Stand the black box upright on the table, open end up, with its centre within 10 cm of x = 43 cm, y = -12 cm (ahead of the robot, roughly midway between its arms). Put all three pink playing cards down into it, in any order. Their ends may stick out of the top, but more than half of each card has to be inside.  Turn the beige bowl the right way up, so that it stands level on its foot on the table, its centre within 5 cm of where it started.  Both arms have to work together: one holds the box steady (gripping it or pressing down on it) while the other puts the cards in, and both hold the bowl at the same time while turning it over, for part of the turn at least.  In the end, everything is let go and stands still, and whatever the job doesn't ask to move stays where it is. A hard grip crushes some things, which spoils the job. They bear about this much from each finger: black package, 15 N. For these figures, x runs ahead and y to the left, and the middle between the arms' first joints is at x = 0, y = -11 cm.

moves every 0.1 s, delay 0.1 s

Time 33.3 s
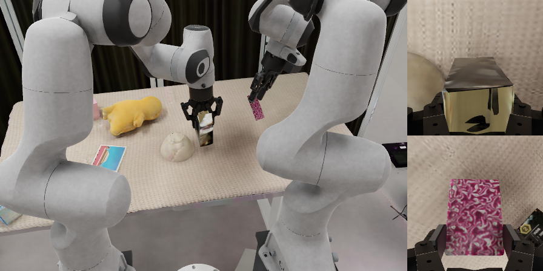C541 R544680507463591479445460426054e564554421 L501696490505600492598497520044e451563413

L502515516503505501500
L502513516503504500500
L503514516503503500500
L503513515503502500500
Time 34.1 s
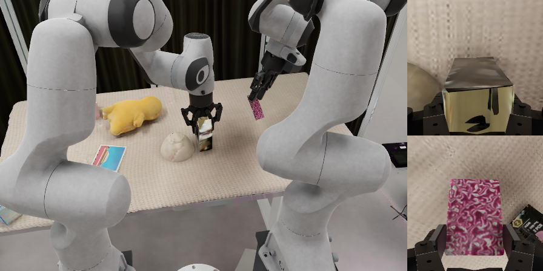C541 R544679507463591479445461426054e564554421 L501703491505600492598497518044e452566416

L503506515503502500500
L503505515503502500500
L503505514503502500500
L503505514502502500500
L503505512
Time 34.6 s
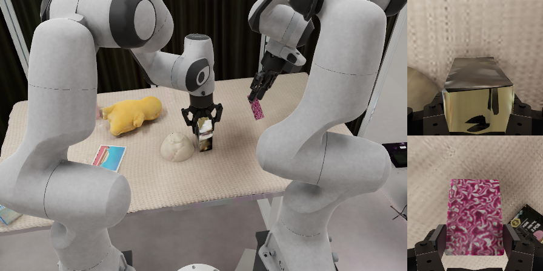C541 R544679507463591479445461426054e564554421 L501703492505600493599497517044e452567417

L502505509
L501505505
L500505502
L499505501
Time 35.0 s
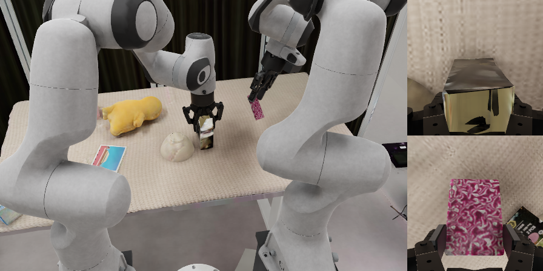C541 R544679507463591479445461426054e564554421 L502703494505600494599496516044e452568418

L499504500
L499504499
L499503499
L499503499
R500496499502498504500 L499503499500500500518
R500491499504497508500 L499503499500500500518
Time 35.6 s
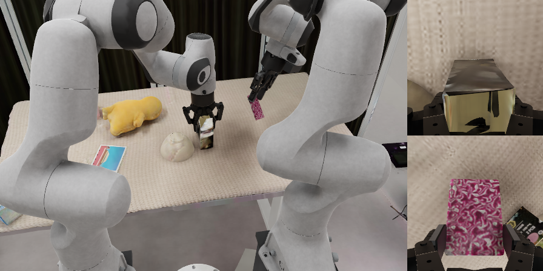C541 R544679507463590479445460426054e564554421 L502704495504600494599497515047e453568419

R500488498506495510500 L499488499500500500516
R503487496506495511500 L499470500500499500507
R503485494506494510500 L499452501
R503487491504495508500 L499453498
